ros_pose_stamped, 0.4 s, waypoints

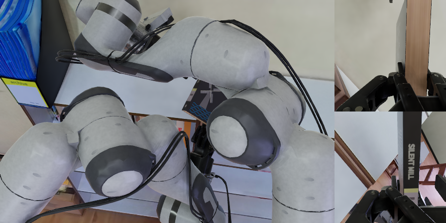R 504 -47 478, -5 -81 -59, -52 -48 71, 60. L 437 -123 375, 85 -14 51, -51 -49 71, 28. Camera -102 -70 1210, 54 8 -84, 15 -99 0
right_pose: {position: {x: 0.5036, y: -0.0467, z: 0.4775}, orientation: {x: 0.854, y: -0.253, z: 0.099, w: 0.443}}
right_gripper: {position: 0.0597}
left_pose: {position: {x: 0.4372, y: -0.1230, z: 0.3750}, orientation: {x: 0.456, y: 0.194, z: 0.731, w: 0.469}}
left_gripper: {position: 0.0285}

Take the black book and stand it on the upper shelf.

right_pose: {position: {x: 0.4998, y: -0.1058, z: 0.4365}, orientation: {x: 0.854, y: -0.253, z: 0.099, w: 0.444}}
right_gripper: {position: 0.0588}
left_pose: {position: {x: 0.4372, y: -0.1230, z: 0.3750}, orientation: {x: 0.455, y: 0.194, z: 0.731, w: 0.469}}
left_gripper: {position: 0.0003}
